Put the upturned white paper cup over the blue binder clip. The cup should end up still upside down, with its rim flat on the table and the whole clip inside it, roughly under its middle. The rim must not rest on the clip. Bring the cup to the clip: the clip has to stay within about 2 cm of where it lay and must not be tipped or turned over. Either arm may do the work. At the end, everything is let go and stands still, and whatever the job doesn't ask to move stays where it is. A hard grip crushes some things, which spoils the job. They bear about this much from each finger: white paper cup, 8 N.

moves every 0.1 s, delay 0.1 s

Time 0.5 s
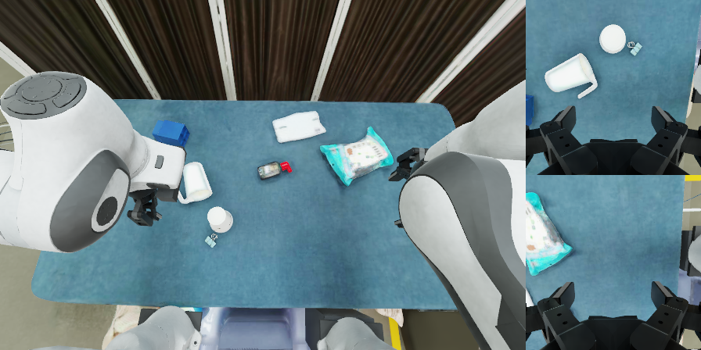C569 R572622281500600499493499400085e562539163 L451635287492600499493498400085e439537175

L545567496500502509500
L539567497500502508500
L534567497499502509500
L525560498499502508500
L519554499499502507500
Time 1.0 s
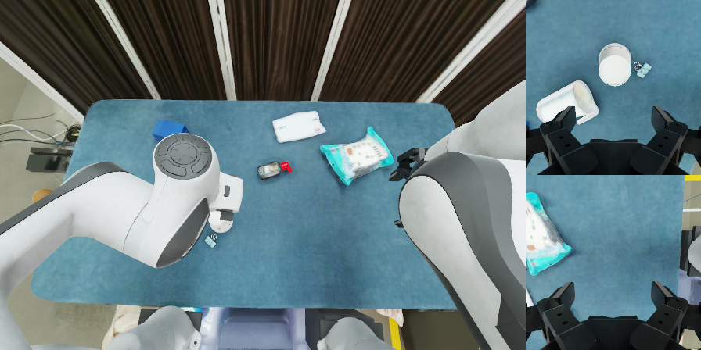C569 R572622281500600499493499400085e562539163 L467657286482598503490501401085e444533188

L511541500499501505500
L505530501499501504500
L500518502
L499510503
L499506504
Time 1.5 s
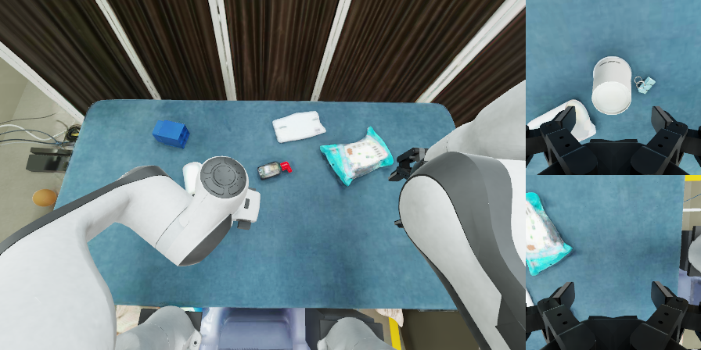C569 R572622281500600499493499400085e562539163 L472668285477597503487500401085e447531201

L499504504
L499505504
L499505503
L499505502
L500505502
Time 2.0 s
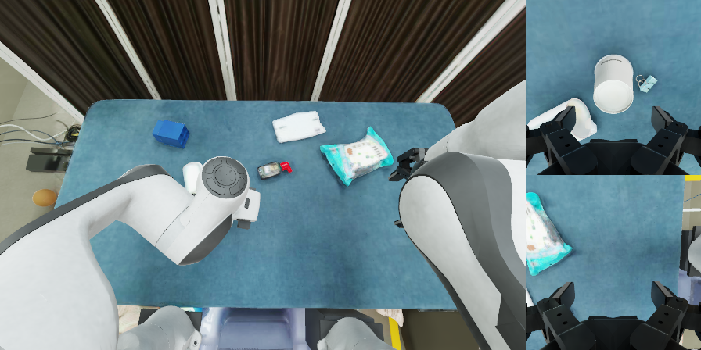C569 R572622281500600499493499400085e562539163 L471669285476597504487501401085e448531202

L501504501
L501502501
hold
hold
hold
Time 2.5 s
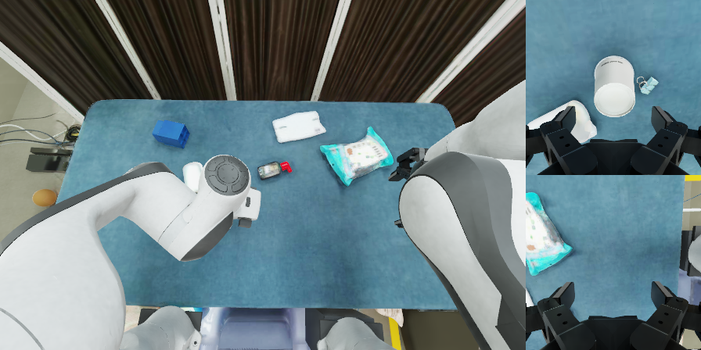C569 R572622281500600499493499400085e562539163 L472670286476597503488500401085e448531205

hold
L499499499
hold
L499499499
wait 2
L499503499500497500500
L499507499500494500500
L499519498500487500500
L499531498500480500500
L501537497499479499500
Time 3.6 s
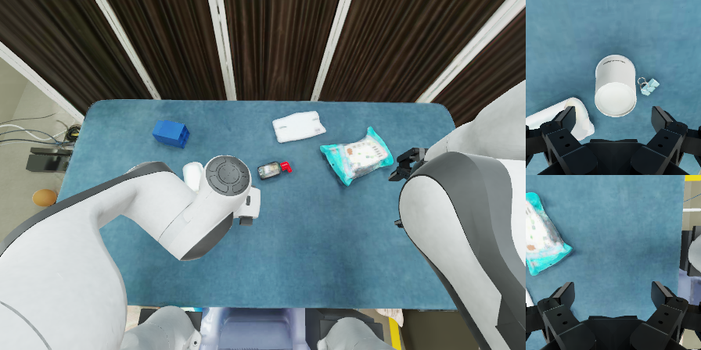C569 R572622281500600499493499400085e562539163 L471671286475597503496502400085e449531207

L503538497497481498500
L504530499496486498500
L505522502497490498500
L505513504498494499500
L504507503499497499500
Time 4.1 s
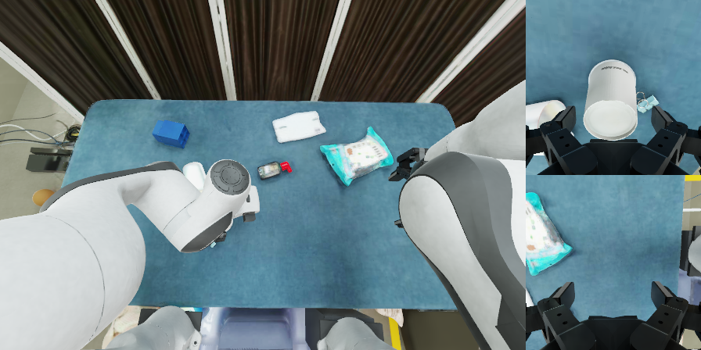C569 R572622281500600499493499400085e562539163 L470681284475597497516501401085e449532219

L503504502
L502502502
L501502501
L501502501
L501502501
L501502501
L501502500
L501502500
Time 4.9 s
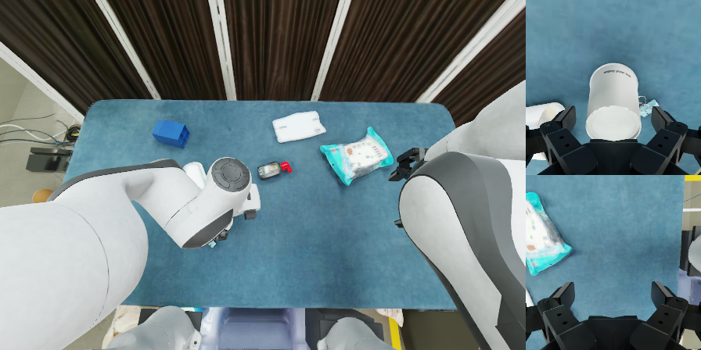C569 R572622281500600499493499400085e562539163 L471682285476597496518500402085e449532222

hold
hold
hold
hold
hold
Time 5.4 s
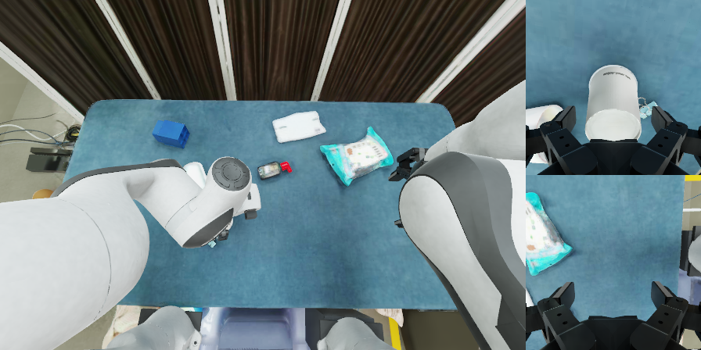C569 R572622281500600499493499400085e562539163 L471683285476597495518500402085e449532223

L500499500500500500473
L500499500500500500473
L500499500500500500476
L499499500500500500491
hold
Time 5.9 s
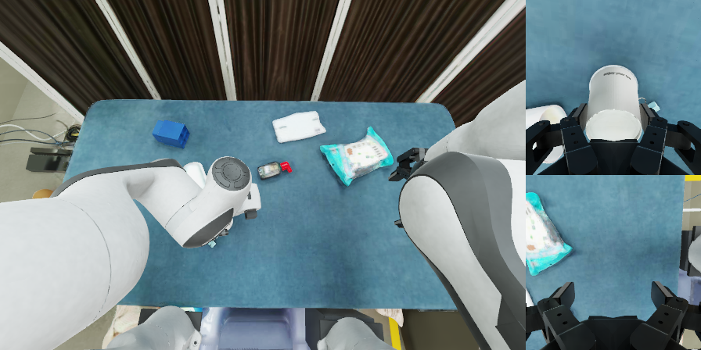C569 R572622281500600499493499400085e562539163 L471683285476597495518500402058e449532223

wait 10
L500496500
L500493499
L500482499
L500472499
L496463491
L493458482
L489466469
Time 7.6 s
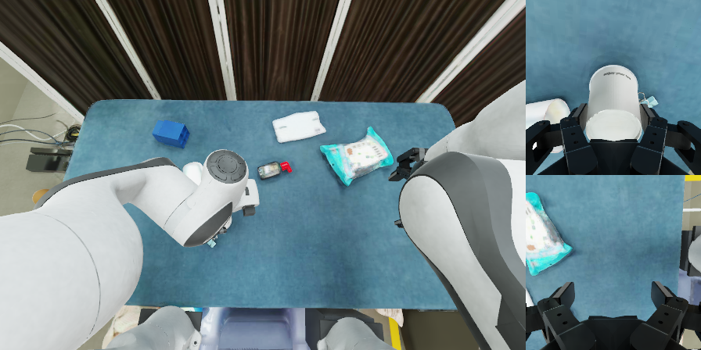C569 R572622281500600499493499400085e562539163 L471678286477597494519498402058e449531217

L485478458
L483491456
L483499458
L487502468
L492502477
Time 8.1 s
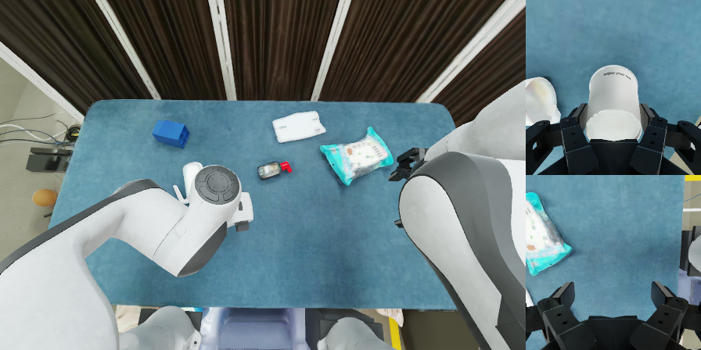C569 R572622281500600499493499400085e562539163 L466672275475597495518500402058e449531198

L497501486
L501500491
L502499493
L503499494
L503499494
L503499494
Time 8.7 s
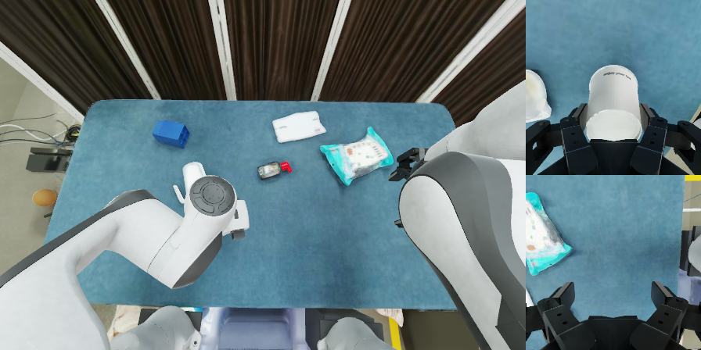C569 R572622281500600499493499400085e562539163 L464673272474596495518499402058e448532194

L502499495
L500499496
L499499498
hold
hold
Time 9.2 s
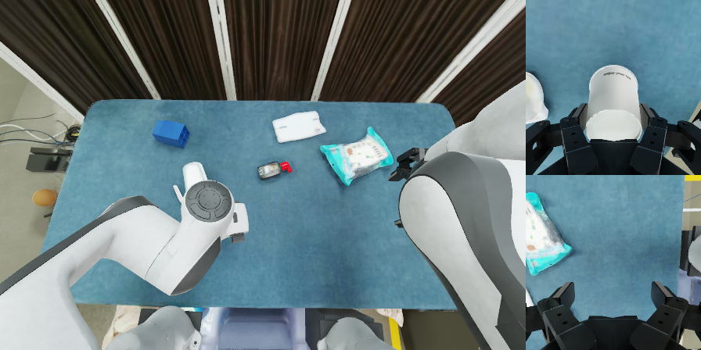C569 R572622281500600499493499400085e562539163 L465672270476597496518500402058e447532192

hold
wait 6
L501504501
L501507501
L501516500
L501526499
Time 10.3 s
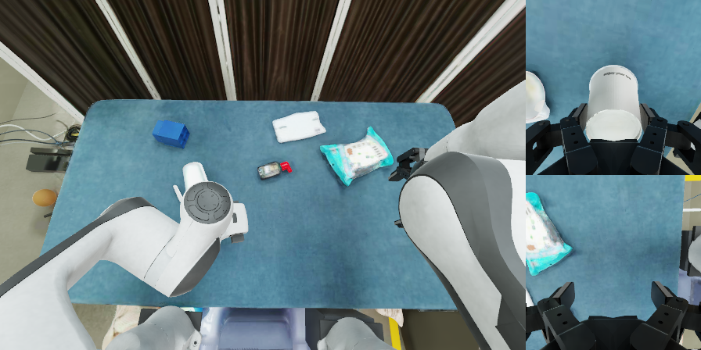C569 R572622281500600499493499400085e562539163 L465672270477597497518501402058e447532192

L500530499
L499530499
L499524500498499502500
L500518501
L500512502
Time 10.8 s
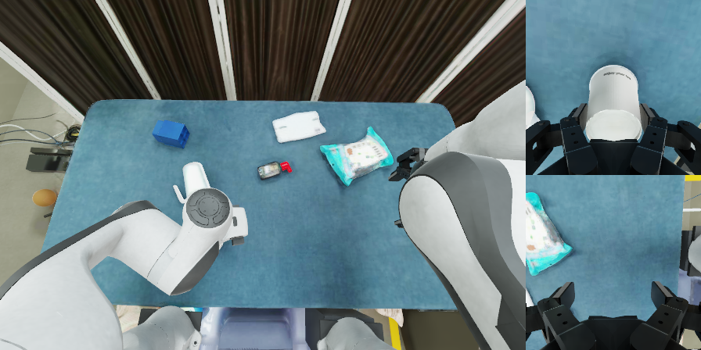C569 R572622281500600499493499400085e562539163 L465680269478597496518500402058e449531200

L500507504
L500504505
L500503505
L501503505
L501503504
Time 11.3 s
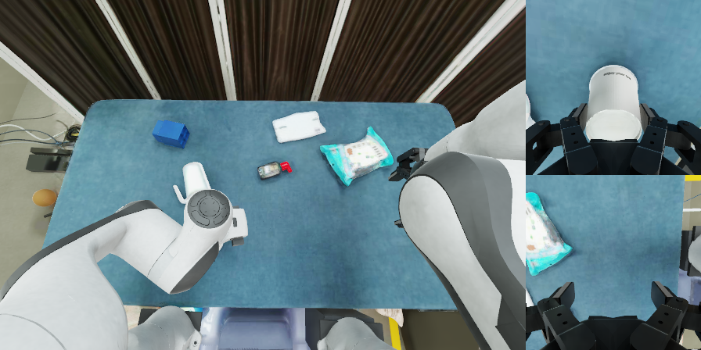C569 R572622281500600499493499400085e562539163 L465682269477597495518500402058e449531204

L502503503
L502502502
L501501501
hold
hold
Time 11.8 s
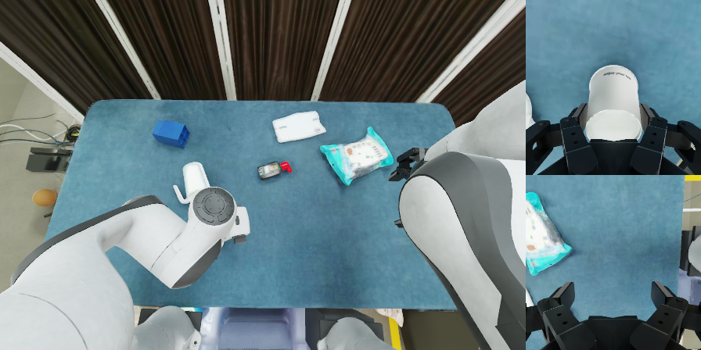C569 R572622281500600499493499400085e562539163 L465682270477597495518499402058e450531207

hold
hold
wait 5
L499499500501500501527
L499499500501500501527
L499499500501500501525
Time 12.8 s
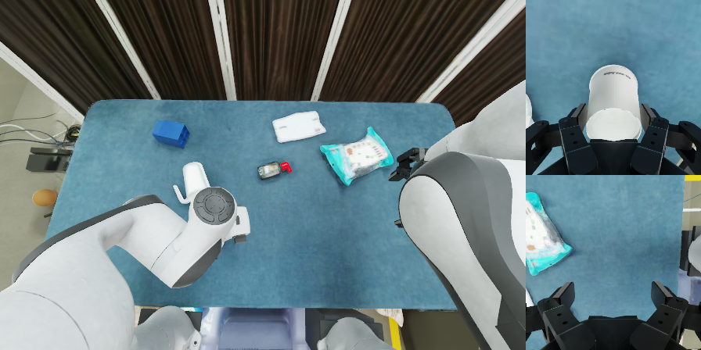C569 R572622281500600499493499400085e562539163 L465683270476597495518499402067e450531207

L499499499501500500512
hold
hold
hold
hold
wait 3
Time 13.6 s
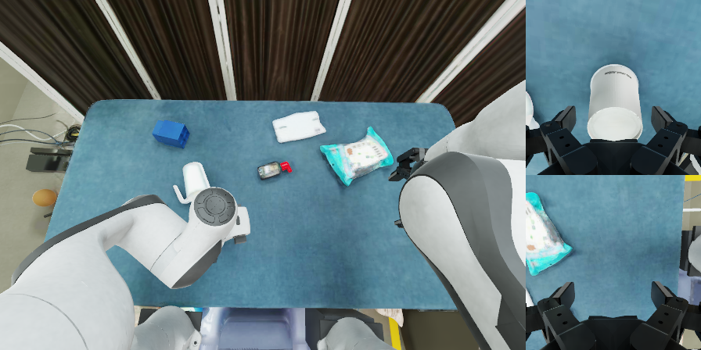C569 R572622281500600499493499400085e562539163 L465682270476597496518500402085e450531206

L500493499
L501486499
L501471499
L501457498
L502449498
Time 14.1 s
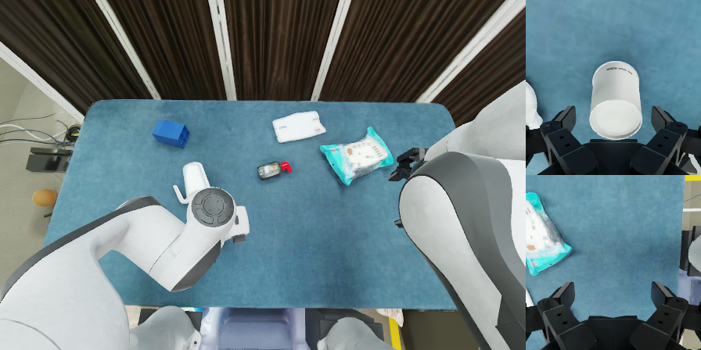C569 R572622281500600499493499400085e562539163 L464679271475597496519501402085e449531200

L503446499
L506456499
L507468498497502497500
L508482497496501497500
L509492496495501497500
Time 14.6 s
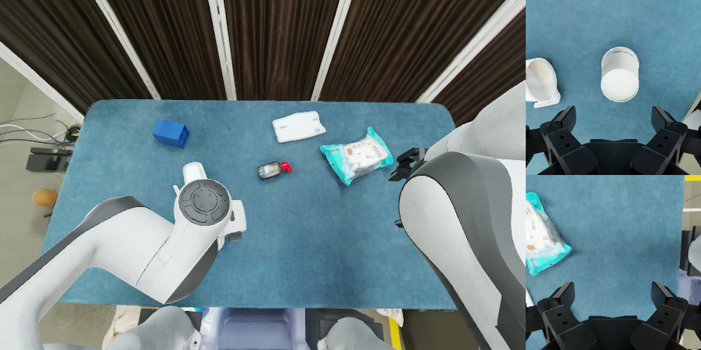C569 R572622281500600499493499400085e562539163 L463664271473596500519505402085e445535181

L510497496494501497500
L510498495494501497500
L510498495494501497500
L510498496494501496500
L509498497495501497500
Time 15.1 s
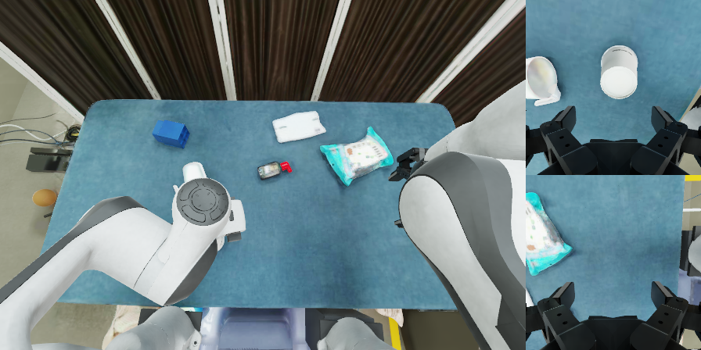C569 R572622281500600499493499400085e562539163 L463663271474596499519504402085e444535179

L507499499496501498500
L505501500
L503503500
L502504500
L501503500
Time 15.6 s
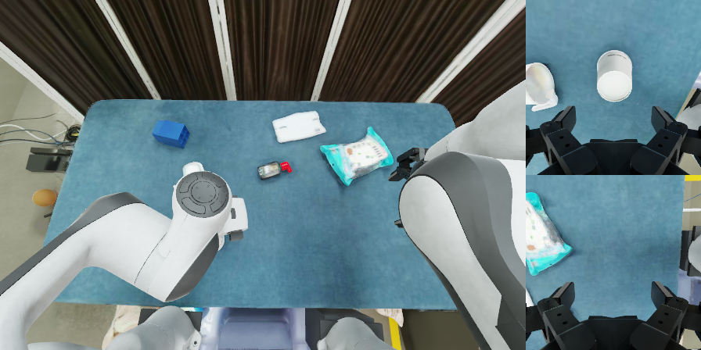C569 R572622281500600499493499400085e562539163 L465662270476597496518500402085e443535180

hold
hold
hold
hold
hold
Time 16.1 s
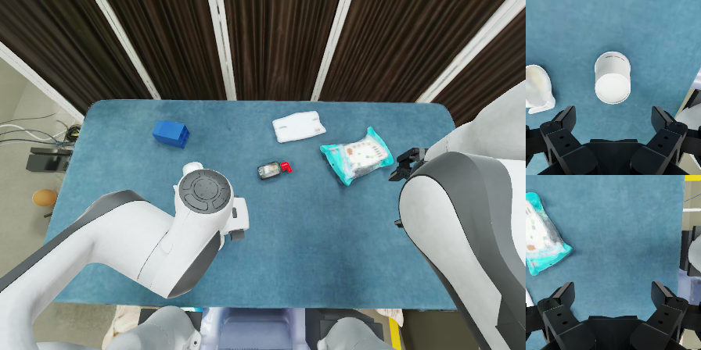C569 R572622281500600499493499400085e562539163 L466662270476597494518499402085e443534182

hold
hold
hold
hold
hold
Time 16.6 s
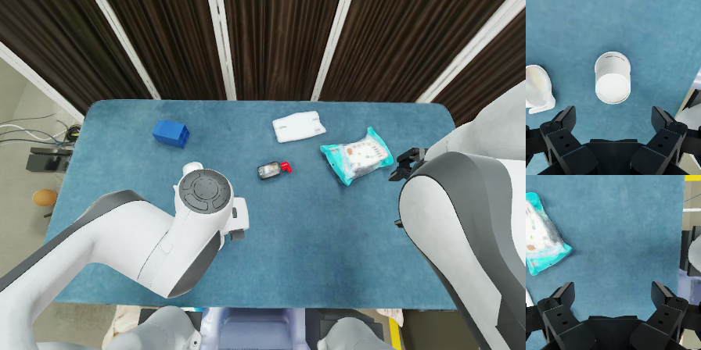C569 R572622281500600499493499400085e562539163 L466662270476597494518499402085e443534182

hold
hold
hold
hold
hold
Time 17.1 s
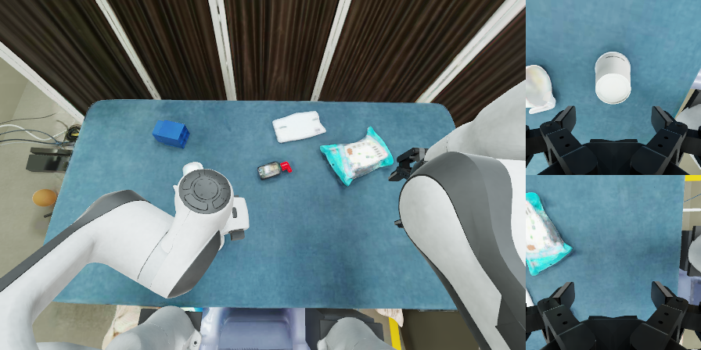C569 R572622281500600499493499400085e562539163 L466662270476597495518499402085e443534182

hold
L498500500
L498500500
L498500500
L498500500
done
